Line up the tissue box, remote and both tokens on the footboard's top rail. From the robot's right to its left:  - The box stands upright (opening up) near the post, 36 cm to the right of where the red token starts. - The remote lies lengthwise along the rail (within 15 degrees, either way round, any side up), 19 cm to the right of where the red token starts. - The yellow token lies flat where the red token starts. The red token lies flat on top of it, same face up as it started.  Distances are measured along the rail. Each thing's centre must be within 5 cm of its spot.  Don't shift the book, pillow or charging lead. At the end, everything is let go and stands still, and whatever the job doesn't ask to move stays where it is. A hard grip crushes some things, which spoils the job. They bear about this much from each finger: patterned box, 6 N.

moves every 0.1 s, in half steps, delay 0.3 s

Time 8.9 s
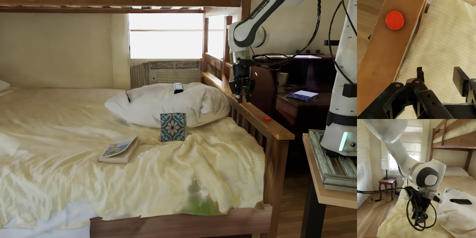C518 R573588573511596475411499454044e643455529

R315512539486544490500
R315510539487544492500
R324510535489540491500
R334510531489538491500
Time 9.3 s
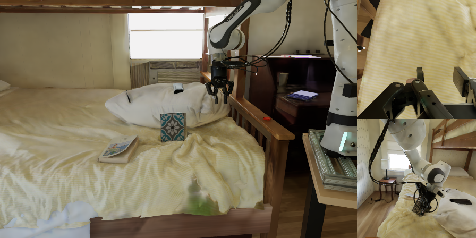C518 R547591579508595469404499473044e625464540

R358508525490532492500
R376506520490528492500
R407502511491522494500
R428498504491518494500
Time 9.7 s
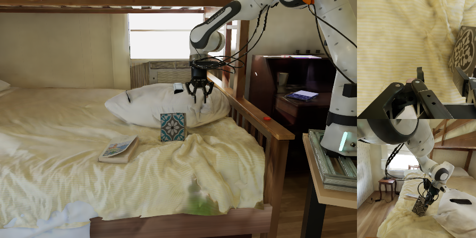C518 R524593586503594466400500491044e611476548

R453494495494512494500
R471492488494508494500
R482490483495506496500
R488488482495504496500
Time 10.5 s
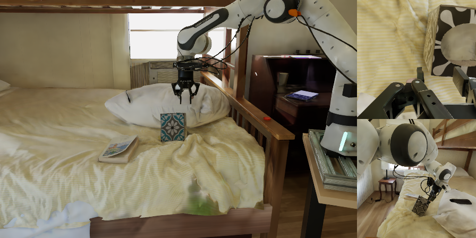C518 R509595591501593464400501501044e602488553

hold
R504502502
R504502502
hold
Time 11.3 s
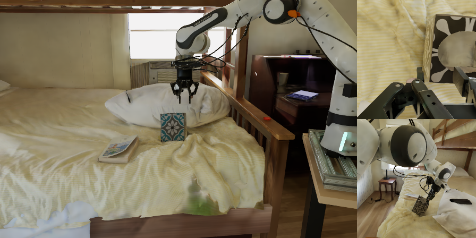C518 R508594589502592461400503503044e601489552

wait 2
R498512479507504500500
R497524459517510501500
R495550446520512501500
R501566437520512501500
R512572449514508500500
R517574465510506501500
R519558482507504500500
R514544493506502501500
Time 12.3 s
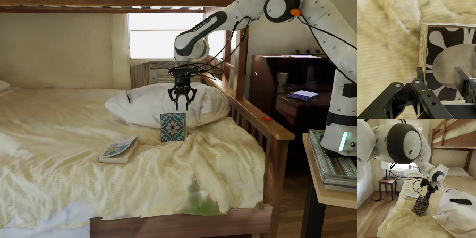C518 R505602581500594467400503508044e599488548

R506526498
R500514500
R497506499
R497504499
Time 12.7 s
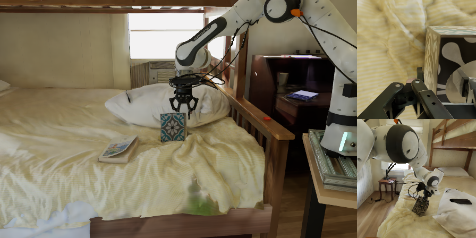C518 R507610577501595469401504509044e598488546

R497504499
R497504499
R499504498
R502502496
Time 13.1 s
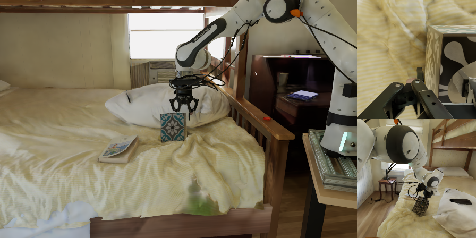C518 R507611577501595469401504510044e598488547

R503500498
R503496498
R503494501
R503494501
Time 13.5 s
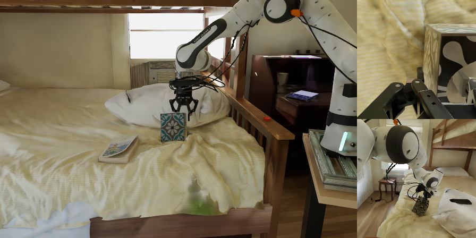C518 R507612577499596471401502510044e598488546

R504494502
R506496501
R506498501
R503498501
hold
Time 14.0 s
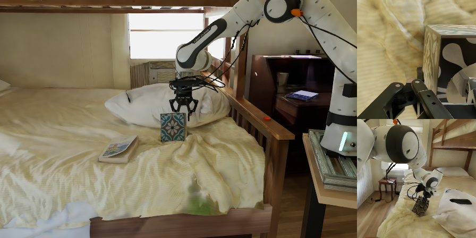C518 R507612577499596471401502510044e598488546

hold
hold
hold
R500500500500502500473
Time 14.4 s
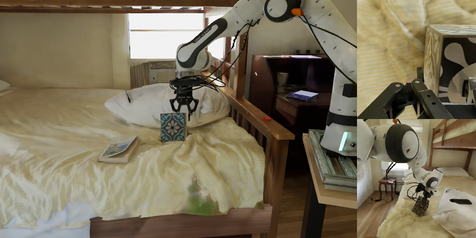C518 R507612577499596471400502510044e598488546

R500500500500500500473
R500498500500500500475
R500494500500500500484
R500490500501502504494
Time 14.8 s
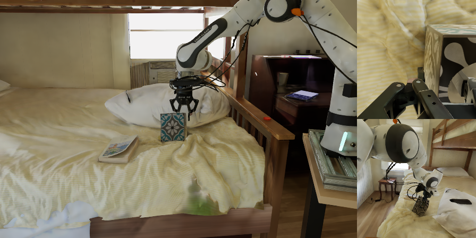C518 R507612577499596471401502510037e599488546

R500486500501504512500
R500484500501506516500
R501482497501506519500
R501480494500506522500
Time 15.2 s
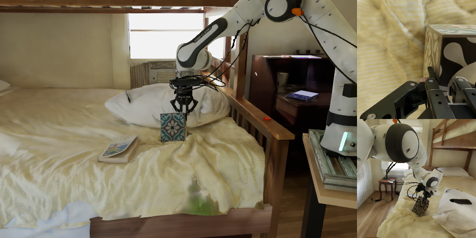C518 R507611577499596471401502510017e599487546

R500480493499504524500
R500480493499502524500
R501478494499502524500
R501478497499502524500
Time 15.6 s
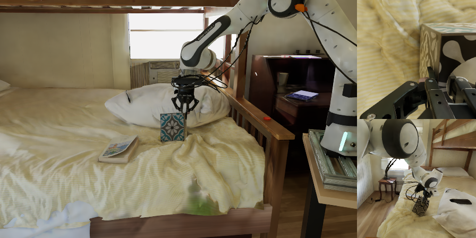C518 R506609578491596473401494514017e602483546

R501476497499502524500
R500460500501502519500
R500444500500500514500
R500448500499498510500
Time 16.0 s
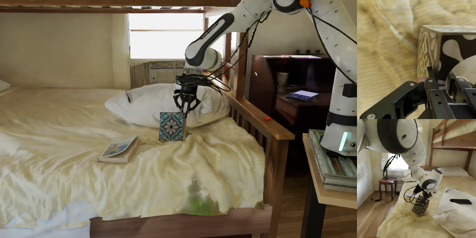C518 R506607577480595474403484517017e605479545

R497460499498498508500
R499478498497498507500
R499490498496498505500
R498494497496498505500
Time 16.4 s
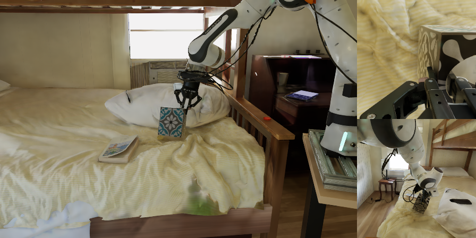C518 R507602578476594476404480518017e609476545

R496494498496498505500
R496494501
R497494502
R498496501
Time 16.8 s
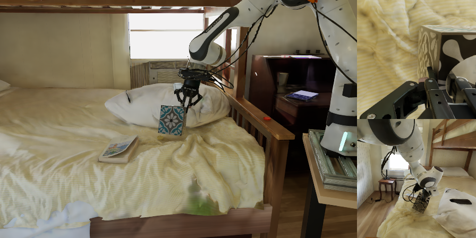C518 R507601577475594475404479518017e610475544

R497496499
hold
hold
hold
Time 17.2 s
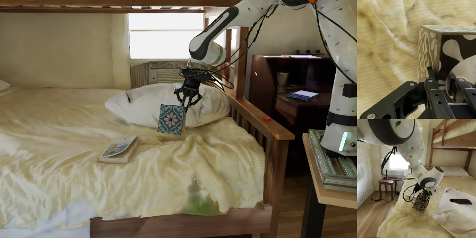C518 R507600577473593475404477518017e610475544

hold
hold
hold
hold
hold
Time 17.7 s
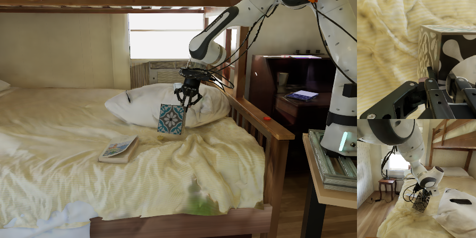C518 R507600577473593474404477517017e610474544

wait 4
R513480508504496499500
R525456517509494499500
R544424526513490498500
R561400534518486498500
R582390537521482496500
R595392535521482496500
R612402539521482496500
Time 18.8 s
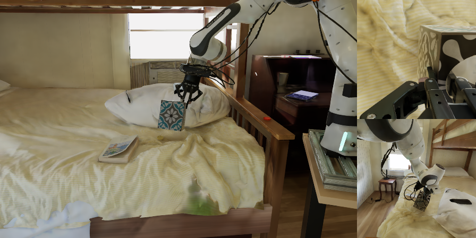C518 R507594580473593476404476515017e613472543

R625414540521484496500
R645432545518486495500
R663446550514488493500
R676462551513490494500
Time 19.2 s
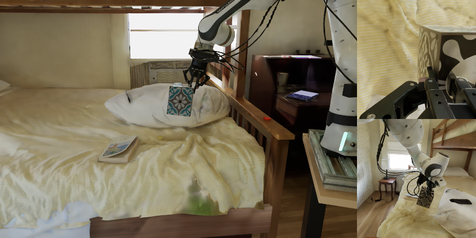C518 R517578586476595483403476505017e623464538

R681472553511490495500
R682480550511490495500
R682482547511490495500
R680480546511492495500
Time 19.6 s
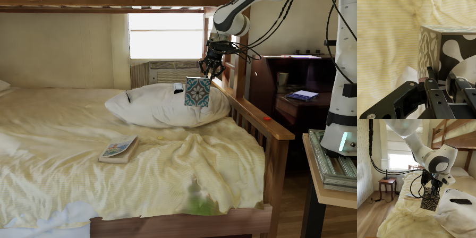C518 R538569595478597487402478499017e636457534

R677478546511492495500
R672478549511490495500
R669480551513490494500
R650488564511490495500
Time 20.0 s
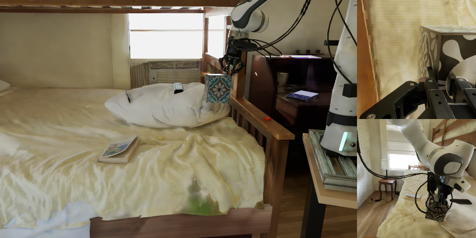C518 R563567604481598490402480496017e648454529

R632496573509492496500
R606508588507494496500
R586516601507494496500
R566524610504496495500
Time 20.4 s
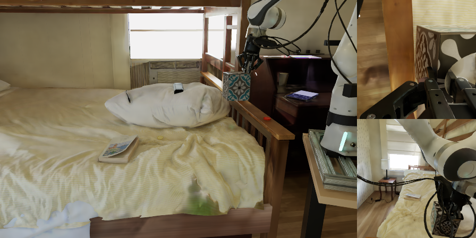C518 R587564613482598493402482492017e657452525

R551532617504496495500
R532546599501496494500
R519558579
R508558555
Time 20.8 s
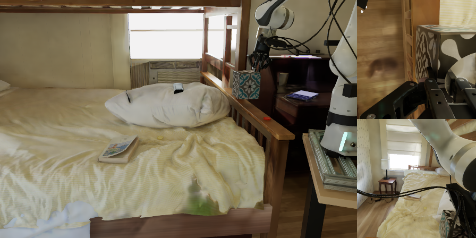C518 R600565625482598495402482491017e658453528

R502554539
R499536532
R500520529507498500500
R499508527507500500500
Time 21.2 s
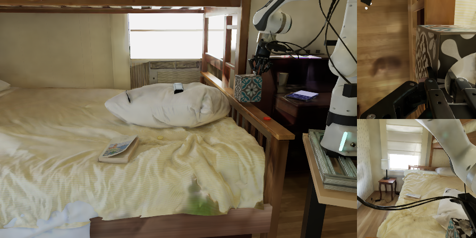C518 R604572633484598493402483490017e652455536

R498504526507500500500
R499504524507500500500
R498504523507500500500
R501506519
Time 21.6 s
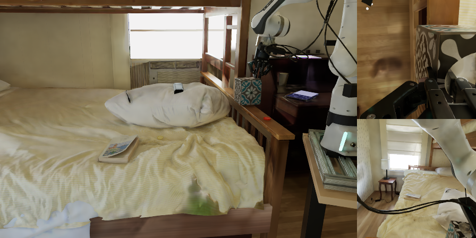C518 R604575634485599492402484490017e649456538

R502506513
R501504509
R499502503
hold
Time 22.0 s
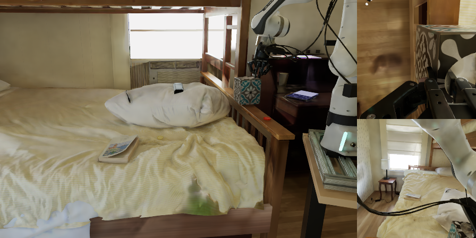C518 R604575636484599495402484490017e649456539

hold
hold
hold
hold
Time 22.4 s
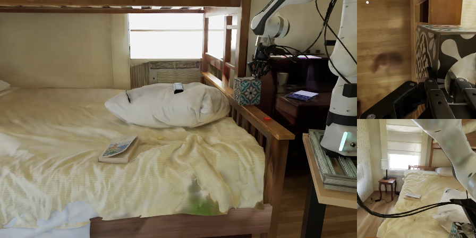C518 R604575637485599496402484489017e649456539

hold
R500502500
R500506500
R500506500500500500523
R502506499500500500523
R502506499500500500521
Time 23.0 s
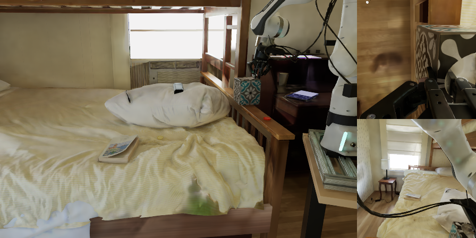C518 R604575637485599496402484489017e649456539

R501506497500500500512
R501480497
R501454497
R503416491
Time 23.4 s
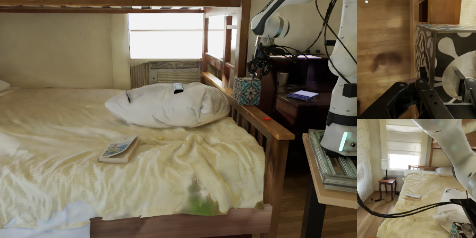C518 R604575637484599496402484490038e649456539

R507382481
R473390456501504497500
R440412434507508496500
R396462420512514492500
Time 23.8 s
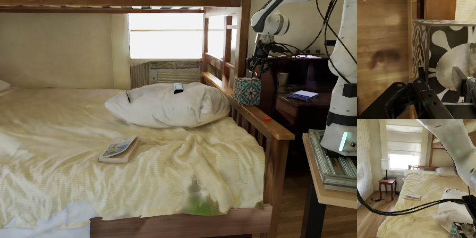C518 R602570639483598497402483488040e650455538

R368504413514516493500
R351532431519518492538
R348546452520518494538
R350548487520518494536
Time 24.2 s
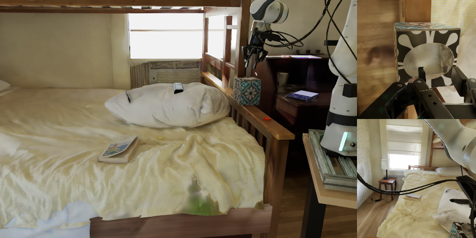C518 R591557633482598502402482490040e653453531

R348548517518518495527
R344548543517516493519
R338548560517516493510
R332548568517516493500
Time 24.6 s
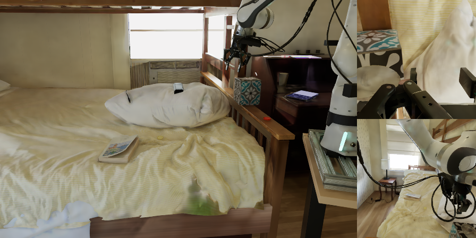C518 R567561625483598512402483495063e648454531

R327548572517516493500
R327548579516514494500
R326546584516514494500
R341544589511512495500
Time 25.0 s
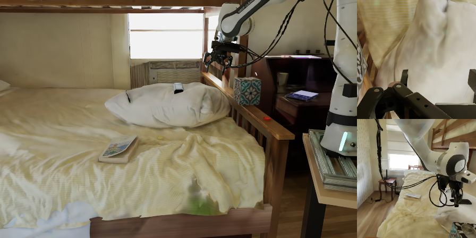C518 R544566631485597521401484499078e633460540

R354540592507510493500
R381534584506508491500
R397528576504506492500
R421522558503506493500
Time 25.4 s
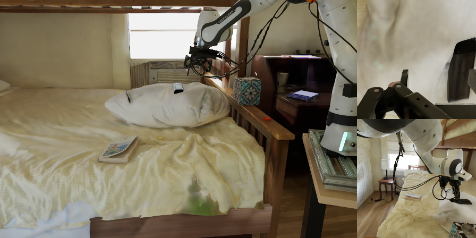C518 R519571640484595527401483502078e616473549

R441516544503506493500
R463510527501506494500
R480506513499506496500
R491504504499504496500
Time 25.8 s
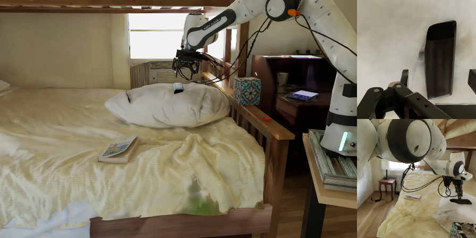C518 R506575650486595529401484502078e606487557

R496504498499504496500
R498504494498504494500
R500506493498504494500
R498504494499504496500
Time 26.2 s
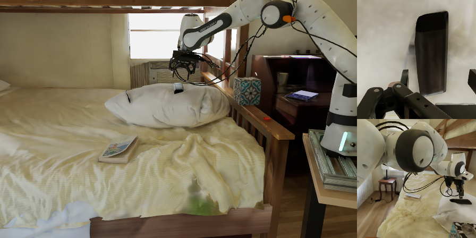C518 R502576654486594530401484502078e603493559

R497504495
R499502496
hold
R504498502
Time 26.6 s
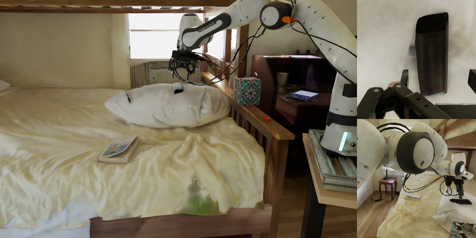C518 R502576653487595528401486504078e602494559

R506498506
R506498506
R505498504
R504500502
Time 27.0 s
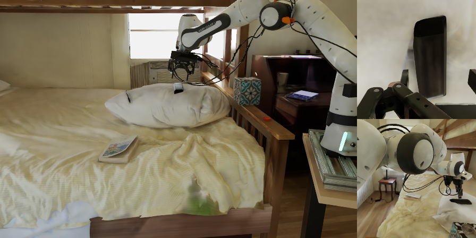C518 R501576652488595529401486504078e602494559

hold
hold
hold
hold
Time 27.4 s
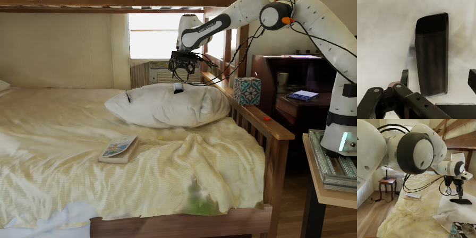C518 R502576653488595529401487504078e602494559

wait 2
R499516510499490498500
R499534520499480498500
R495556529499476498500
R489572538499476498500
R479576538499482503500
R471572536499486506500
R469556530500490507500
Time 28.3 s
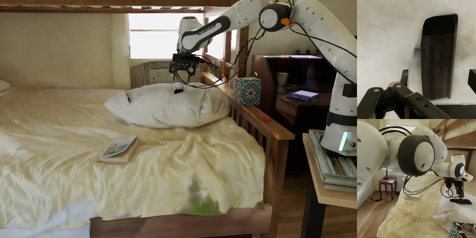C518 R504581654490595529401490499078e601496560

R471538524498490508500
R473518518498492508500
R478506514498492508500
R482500512498492508500
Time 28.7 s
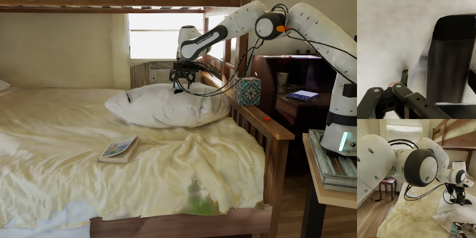C518 R503591658491596528400492496078e599504563

R484500508498492508500
R486502507497492507500
R484502506497492507500
R487502506497494507500
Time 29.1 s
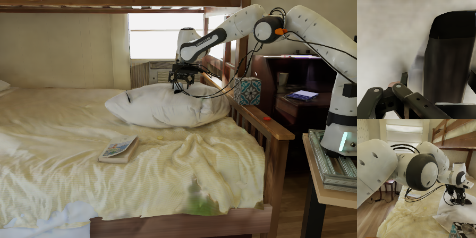C518 R502593659490595529400491495078e599507564

R491502504499496506500
R494502502
R496504498
R498506497
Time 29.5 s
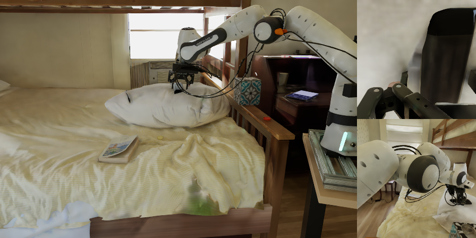C518 R501592660488595528401489493078e599508565

R498506497
R501504497
R501504497
R501504497
